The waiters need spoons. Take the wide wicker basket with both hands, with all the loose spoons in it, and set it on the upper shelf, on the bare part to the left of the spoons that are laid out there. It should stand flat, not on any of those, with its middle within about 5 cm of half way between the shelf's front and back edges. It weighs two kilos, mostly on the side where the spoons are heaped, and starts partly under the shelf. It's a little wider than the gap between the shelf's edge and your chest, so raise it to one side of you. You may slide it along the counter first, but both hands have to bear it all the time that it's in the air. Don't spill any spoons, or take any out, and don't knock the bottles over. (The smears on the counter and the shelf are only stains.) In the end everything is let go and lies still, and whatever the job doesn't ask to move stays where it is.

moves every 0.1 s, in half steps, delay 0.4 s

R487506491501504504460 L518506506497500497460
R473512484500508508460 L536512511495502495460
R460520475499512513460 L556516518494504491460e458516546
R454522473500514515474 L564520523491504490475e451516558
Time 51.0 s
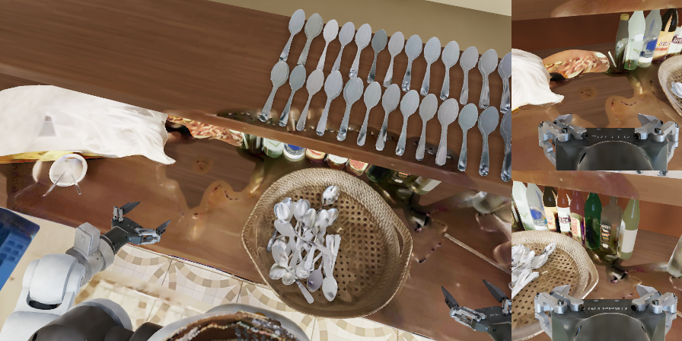C564 R626712280489555583599498514102e570684156 L434714326540559570587500450102e396665184

R459520476501512512486 L553522515492506492486
R459518476502512514495e447474470 L552520517492506492495
R454522475500514516500e443462465 L559526522489504490500e465524565
R448530466498516517500 L567522526491504488500e459520573
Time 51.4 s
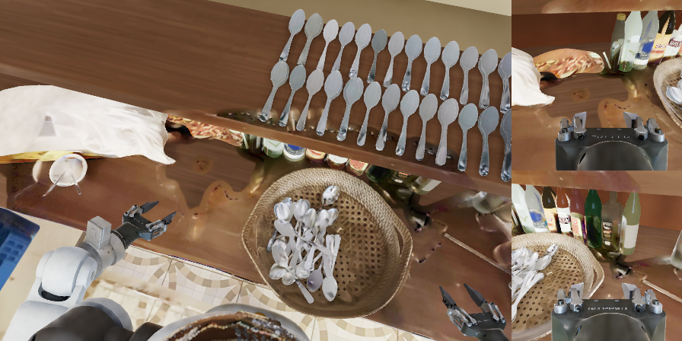C564 R620716276492554584600506506053e562683154 L443718329544560566586493449053e391668190

R461518479499510513500 L542520512492504494500
R464518480502512514500e466460472 L543520514492504494500
R459520478502516516500e458448465 L556524518489504490500e474516569
R448534466497516519500 L561526521489506488500e469512580
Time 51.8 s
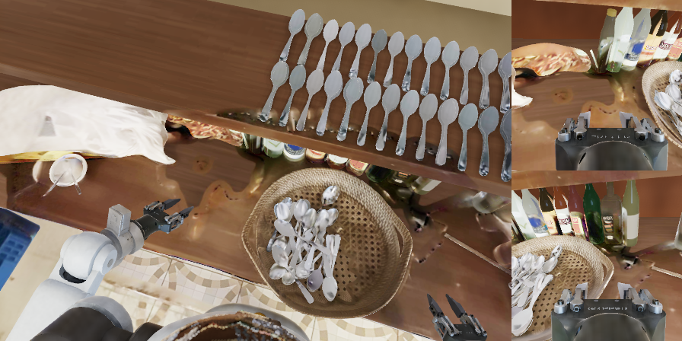C564 R611720271495553585599516496047e550679149 L455722333551561561583483448048e385674202

R452528473499518521500 L559530522489506488500
R452526475500520523500e446454483 L560530524486506487500
R461522479501518518500e469446477 L550526518489504488500e485508570
R457528476499518521500 L546528519489504488500
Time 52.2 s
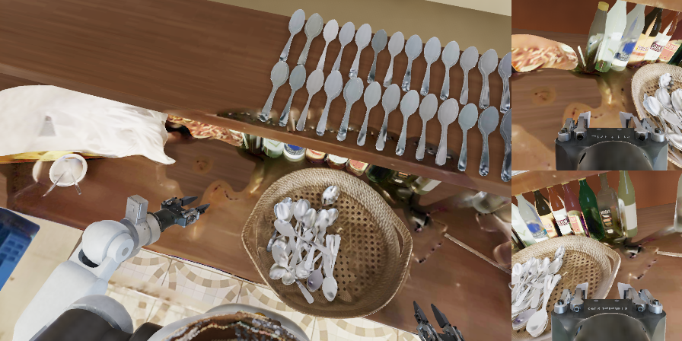C564 R602725266498552586595528485047e538671144 L468727337558561554580472446048e380678217

R455530477500522525500 L556532516484506486500
R469520483501516518500e496448476 L537522515489504490500e493504560
R469522483499514519500e504448476 L535524516489504488500e489496561
R464528482500520523500 L543528516484506488500
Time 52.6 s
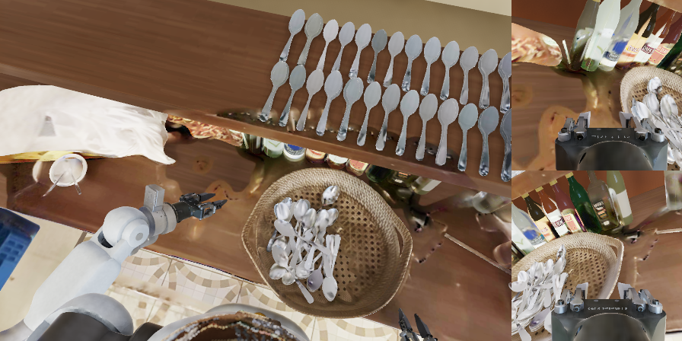C564 R595729262502551586588540474047e530664142 L478731340564560548575462446048e378681229

R474522486500514516500 L528522513490504492500
R479520489498516517500e507468486 L525520510491504490500e494492547
R481520490499520521500e511468485 L531522508486504487500e490488556
R475518490501512518500 L519522510490504492500
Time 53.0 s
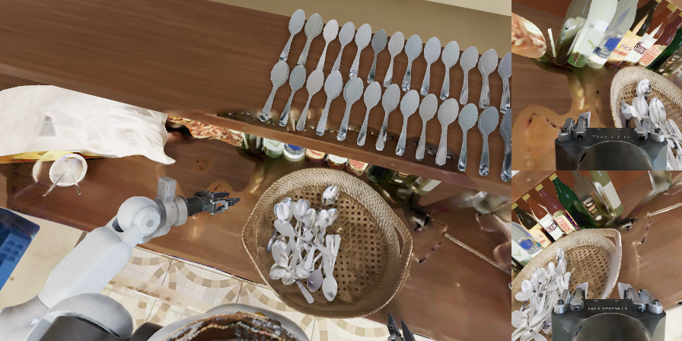C564 R589733259507551586576553463047e527656139 L487735344572558539569450448048e378683241

R484516494500514516500 L517518508491504490500
R488516495500516516500e512484491 L514518507489504490500e496488540
R487514497500514515500e524480488 L514518507489502490500e489482546
R489514497499508511500 L506514507493502496500
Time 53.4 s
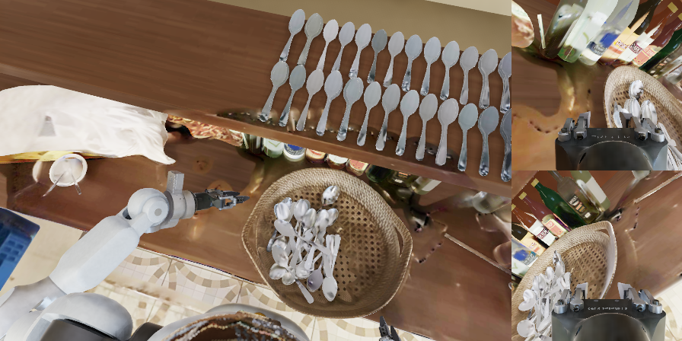C564 R585737257510552585563563454047e527650137 L494739345578554532562440450048e379683251

R492510500501508510500 L507514502493504496500
R496510499499510513500e530488490 L507510502494504493500e494484533
R496510501499512513500e544482485 L507512502494502493500e489478536
R491510498499506511500 L501514502493502496500
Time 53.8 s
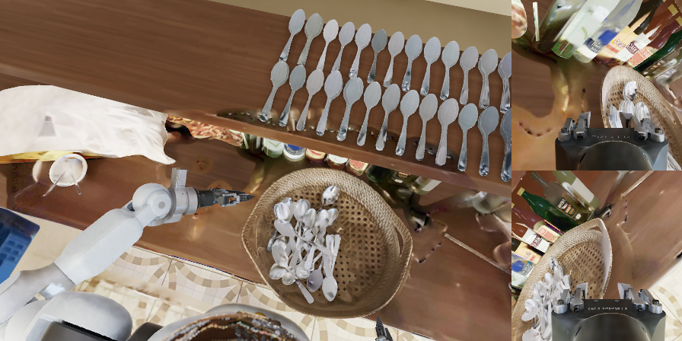C564 R584739257513553584552568449047e530648136 L496741346582551527557433453048e378681258

R492508502501508510500 L502510501492502494500
R498510501501510510500e533492491 L503510503494502493500e497484530
R499506502500506506500e537490490 L502508501e494482524
R493506498 L494508502
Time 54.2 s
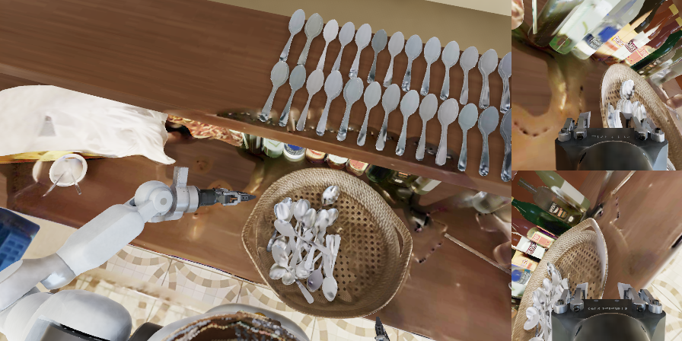C564 R583741257515554583543572446047e534646134 L498742347584548524553428455048e378679263

hold
hold
hold
hold
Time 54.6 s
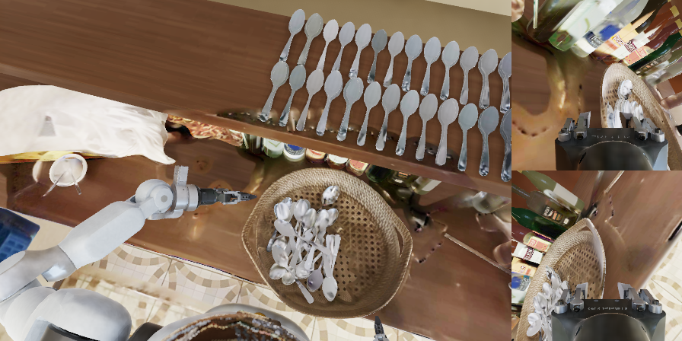C564 R583742257516554582538574444047e537646134 L498743347586546522551426456048e378678266

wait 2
R502512514 L519510501
R506524530 L538520503
R508532547e564548506 L556528502
R510538555e579554510 L562532507e538526534
R504538557 L561532511e537520540
R507534552 L552530511
R506520531e542530512 L531520507
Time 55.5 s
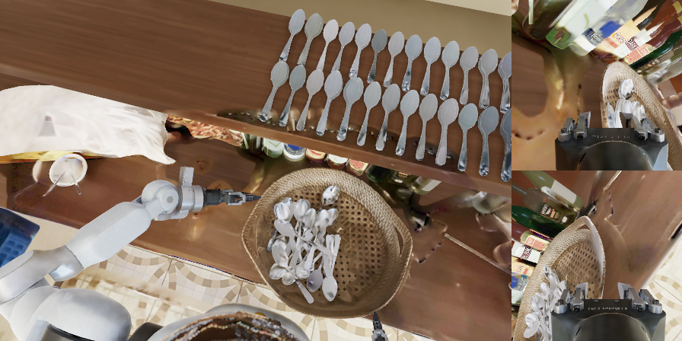C564 R584746262517555582538573443047e541652135 L505747347586546522551426456048e382682268

R504514522e545514507 L520512505
R501516520 L520512507e512500524
R502510514502500501460 L519508501498500501460e507496521
R503502505502500499460 L504506499498500501460
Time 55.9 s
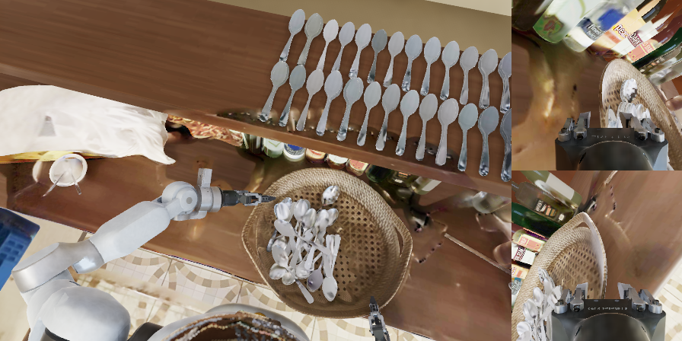C564 R586752272516554582538574444047e551661138 L515752349586546521550426456048e388686273

R502502499500500500464 L499502502500500500464
R501500502500500500484 L500500500500500500483
R501500502500500500493 L504494499500500500494
R501500502500500500493 L504494499499500498494
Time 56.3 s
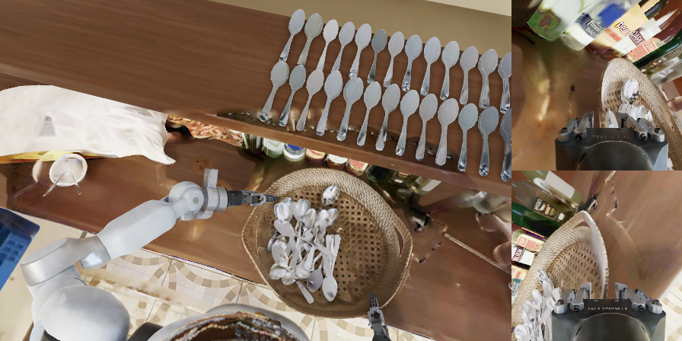C564 R586754274516554583538574444012e555663139 L517754350586547522551426457012e390687276

R501498502500500500493 L503494497499502498494
R501492502 L504488499
R501484502 L504480499
R501470502e518478491 L504466499
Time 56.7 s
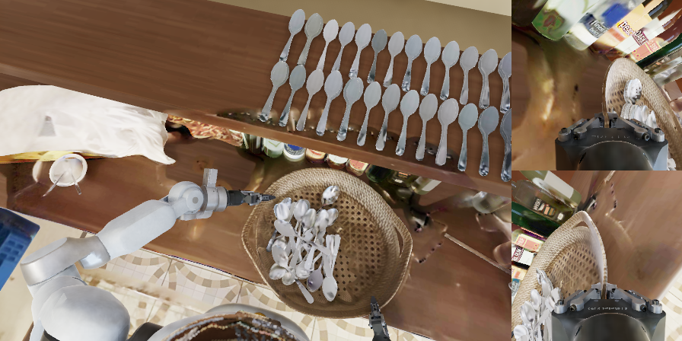C564 R586754274516554582538574444008e555663139 L517755350586547522552426457007e390686276

R502456506e522472490 L507452502
R503448512 L511442510503498495495e482474517
R501448512 L509440512505498495495e480470520
R501462512 L511456512505500497495
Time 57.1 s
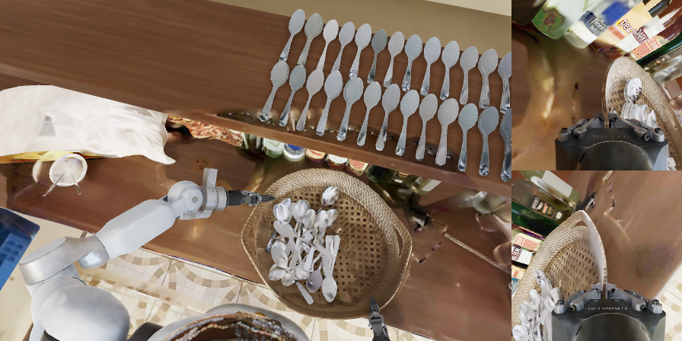C564 R586754272516556581537573442007e556661138 L516755349585549520553426457006e389685276

R501476512 L511472510
R501482512 L508480508
R501482512 L508480508
R501482512 L508480508
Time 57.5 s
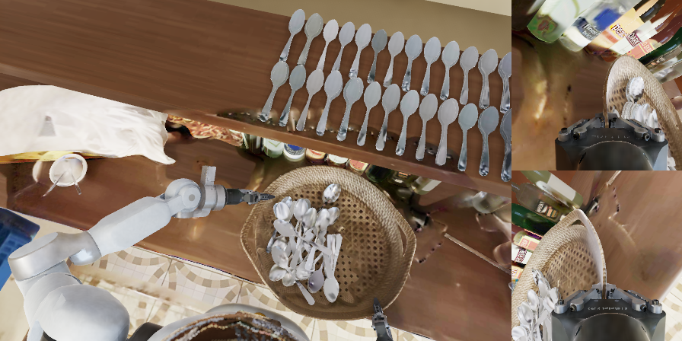C564 R586748272516556581537573442006e558657137 L516748349585548521552426457006e386682278

R501484510 L508480508
R498488509 L506482507
R497492505 L505488505
R497496503 L505492503
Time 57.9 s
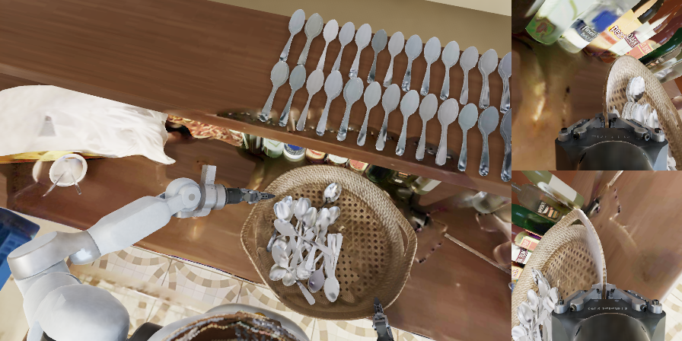C564 R586747273516556581538573443006e558657137 L516748349585548521552426457006e386681278

R497498503 L504494501
L502496501
L502496501
R487496505 L485494500
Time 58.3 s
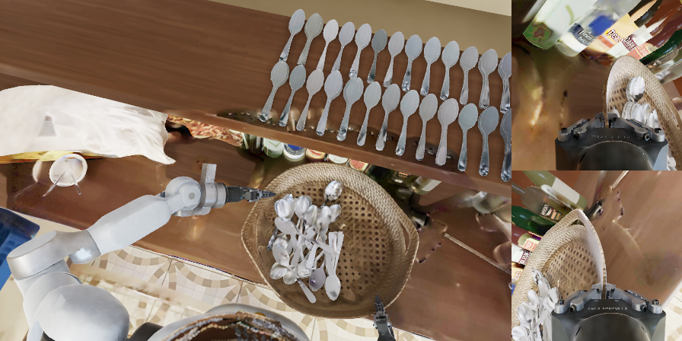C564 R586746273516555582538573443006e558657137 L517746350585548521552426457006e386681278

R476494510500496500495 L471492499499496498495
R461494516501492502495 L447492495499492498495
R455494518500490500495 L433494490500490500496
R468496512498492501495 L452498492
R472494513498492501495 L456496489500494500496
R468492521500488500494 L440492485500490500496
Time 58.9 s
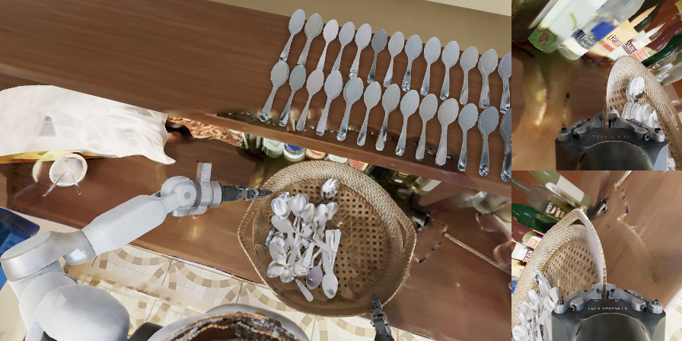C564 R581744276513554583540574446006e558657137 L509744350585546525553426459005e381677276

R459492525500486500495 L427494482499488502496
R479496514500492500495 L459498486500494500496
R481496515500492500494 L461498483500492500496
R473494524500486500494 L443496478500488500496
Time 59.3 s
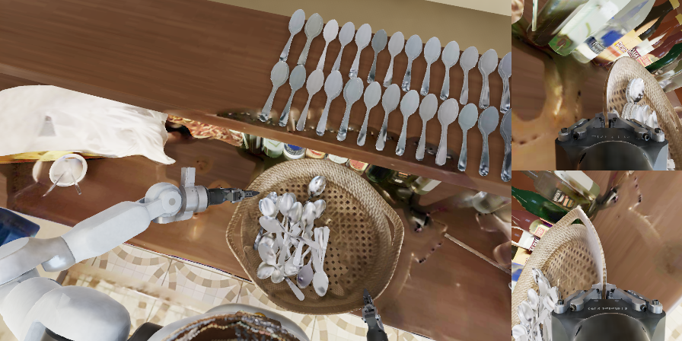C564 R575743279508554584543574448006e560658137 L499743349583546530555426462005e375671271

R464492530500482500495 L427496473499486502496
R478494520500488500495 L453498479499490502496
R476494521499490498494 L453496479499490502496
R470492526498486499494 L440496474501488502496
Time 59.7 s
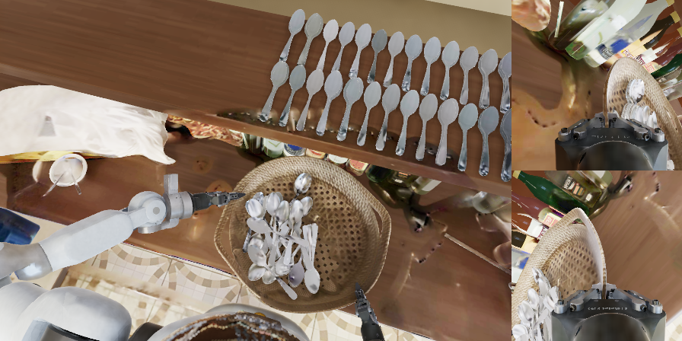C564 R570742283501554584547574452006e564660139 L489741347581546537558425467005e368662267

R461490533500482500494 L428496471501486502496
R477492523500488500494 L455500477501490502496
R473494522500490500494 L455498477499492502496
R462492528500488500494 L440496474499488502496
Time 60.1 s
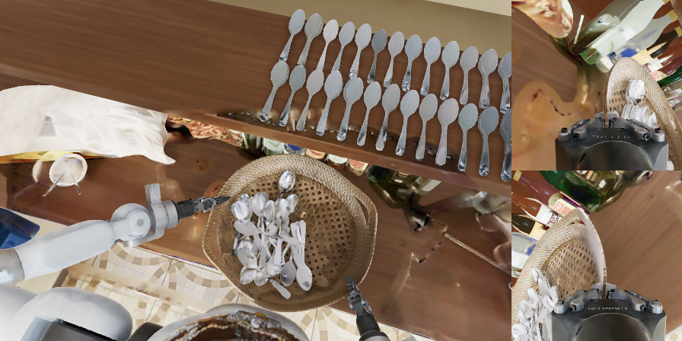C564 R564740287493555583552573456007e568664141 L477740343576546545561426473005e363650265

R453490535501484502494 L429496473501488502496
R469494523500488500494 L453504477499494502496
R466494521500490500494 L452502475499494502496
R457492526500488500494 L439496472499490502496
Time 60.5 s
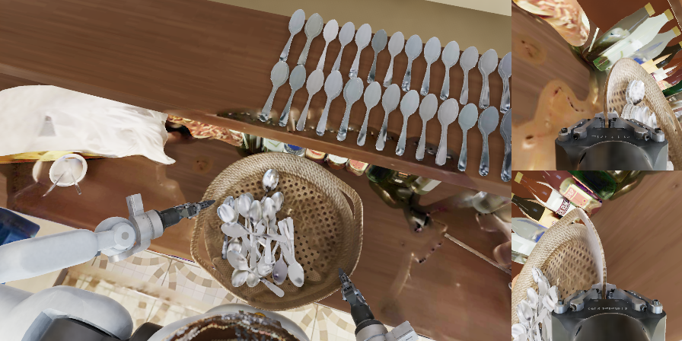C564 R558739293485555582556573462007e573668145 L466738340571546553563425479005e360636266

R448490530500486500494 L428498469499490504496
R464494522500490500494 L452502475499494502496
R462492520501492502494 L452502475499494502496
R450490523498490501494 L439496472499492502496
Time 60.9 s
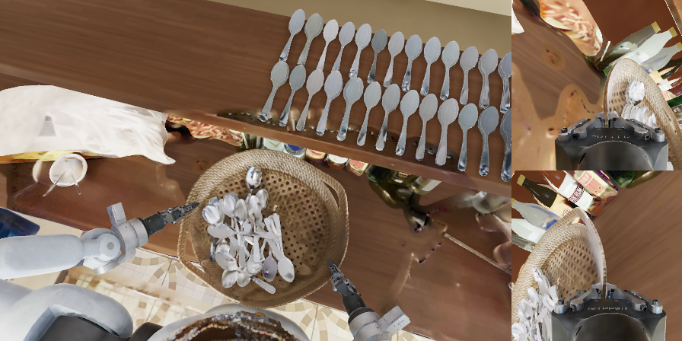C564 R549737299476554580560573468007e577674150 L453736336566546560565425486005e361623271

R439490526498486501494e523532540 L428496469499492504496e519454534
R459490519501492502494e528518530 L453498477e514472523
R458490515501492502494 L455500477499496502496
R446490516501490502494 L441494470500494500496
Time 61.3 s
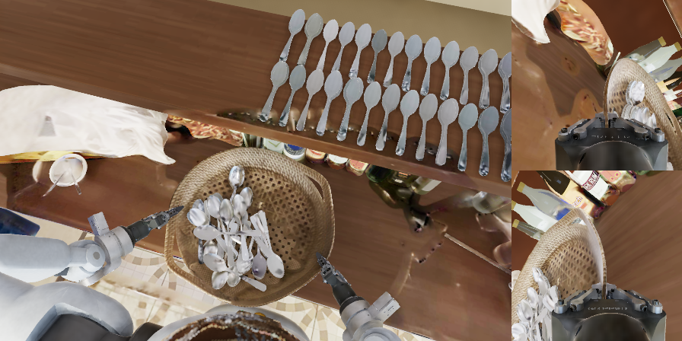C564 R542736302471555578562573471007e579679155 L443735333561546564565425491005e362616275

R435486521501488502494 L430492469501492502496
R454490514501492502494e521520534 L453496477
R454488514501492502494e526516537 L455492477499498504496
R443486513500488500494 L443486471501494502496
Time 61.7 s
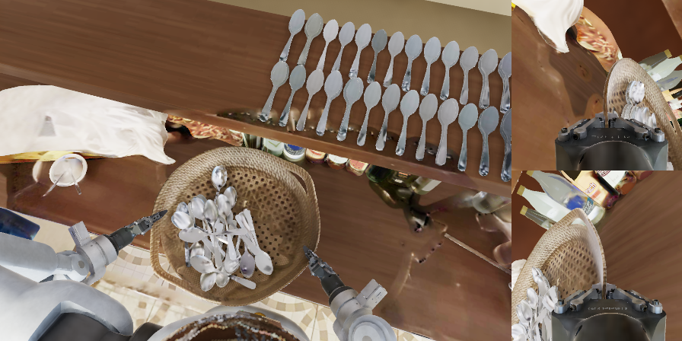C564 R533734306466555576564573476007e582684162 L432733329557546569566425496005e365610279

R433484513498488501494 L431488466501494502496
R453488510499492502494 L453494477499498502496
R451484511501492502494e519518541 L455488479499498504496e499480490
R443480513501490502494e522522552 L445480473501494502496e498478484
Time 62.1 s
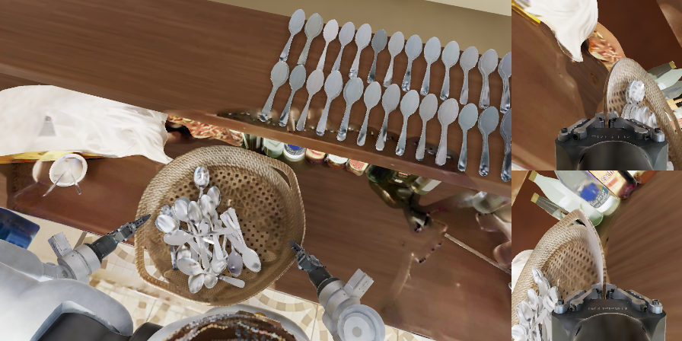C564 R523732309460555574566573481007e584689168 L421731325551546572566425501005e366607280

R433476511501486502494 L433480464498492501496
R450482507499492502494 L454486475
R451476509499492502494 L455480479501498502496
R443466511501490502494e511522559 L447468472501494502496e502472483
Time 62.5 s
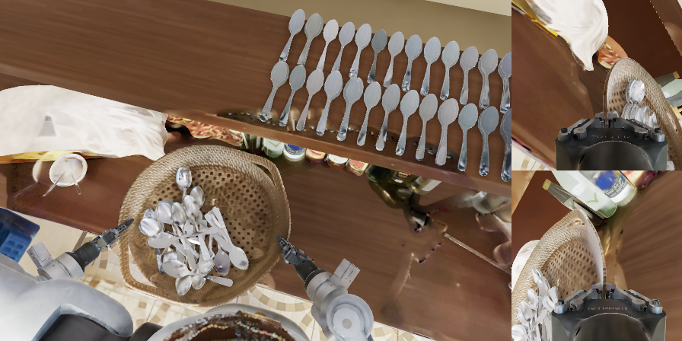C564 R512728312455555571567573486007e584694177 L409728319546546576566425506005e366603279

R433458513501488502495e515524573 L438464467499494502496e502464477
R453472508501492502495 L459476476
R450446513501490502495 L457452476501496502496
R438420516499488502494e488532596 L446420468501492502496
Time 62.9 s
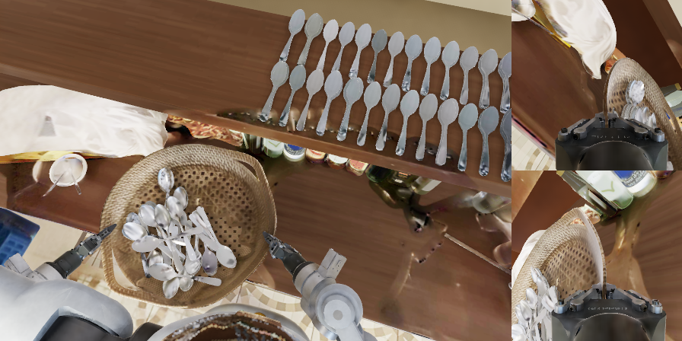C564 R504724314451555568567573489006e584699185 L400723316542546578566425509005e367600278

R442382523503488503495e494528619 L451396471499492502496e538400478
R458378521504488501495 L469392477499492502496e547390465
R473374524505490503495 L483386482499494502496
R479372522503490503495e495498640 L491386482498494501496
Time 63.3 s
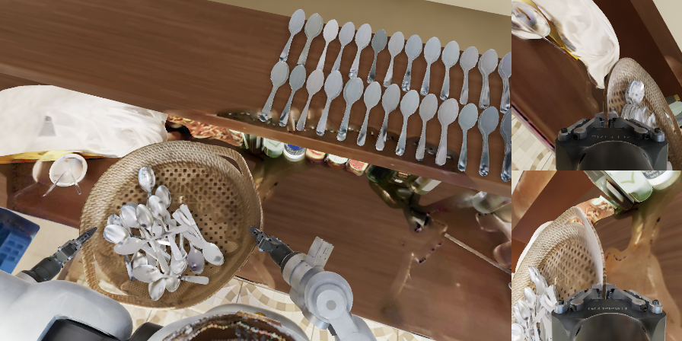C564 R494715316447556563568573493006e583703199 L390713311536545581565425513005e370591275

R486370526504492501495e512478656 L497384488498496501496e581392460
R491374529506492500495 L500386494498496501496e592392447
R494384549504494501495 L504396524
R501396568e521432643 L511408549
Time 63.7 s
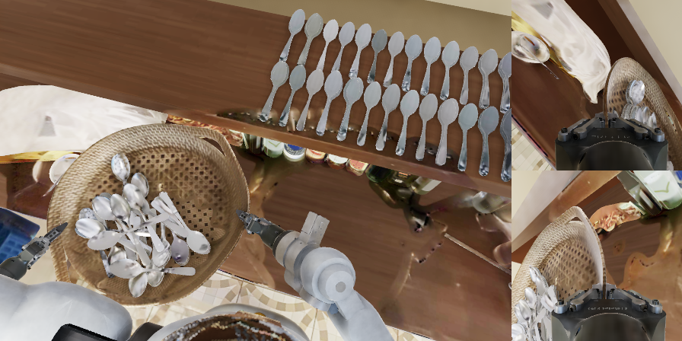C564 R489689320442556559568573497006e581705227 L386687308530546583564426518005e383568269

R503432574e540430605 L512440563e570446459
R505464569 L513468565e537466443
R504482563498502501495 L511478565
R501484543e533458533 L506478546
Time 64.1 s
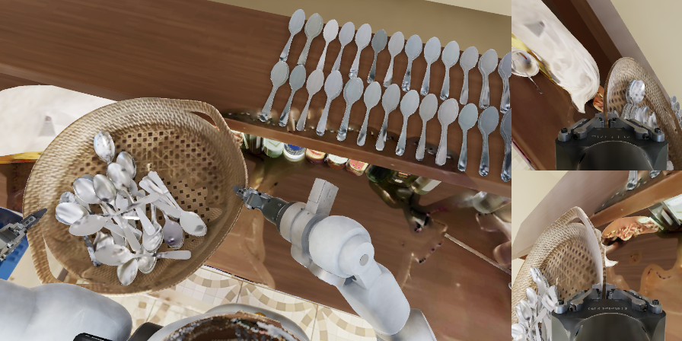C564 R489669328440555558568573500006e583699250 L386669313528546584563425520005e397553263

R498488540e544452528 L503488545501506502496e497496457
R500496549500500500495 L505494559499508502496e486500446
R502492562 L505482575503508503496
R498494542e524460523 L503486551501506502496
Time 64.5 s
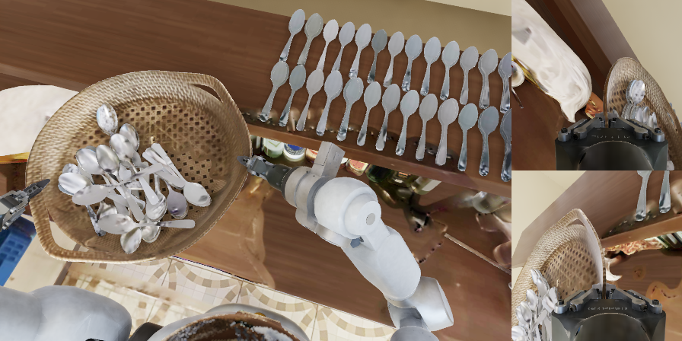C564 R491664341442555560568573499006e589689264 L389665326529546584563425520005e404548256

R498494542499502502495e531456523 L502492549501506502496e477510467
R501498551 L506496563499508502496e462518458
R502496562501502502495 L506488577502508501496
R498494542 L501486553503506503496
